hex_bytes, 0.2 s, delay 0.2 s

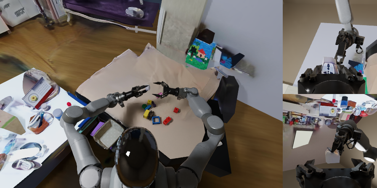R 89 953 713, -99 -12 9, -10 10 -99, 96. L 49 949 717, 93 -25 26, 27 96 -5, 40. Camera 1265, 0 82 57, 100 0 0

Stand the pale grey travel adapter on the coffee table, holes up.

8028028078008008000057EC8287D47CC7FC824FFF
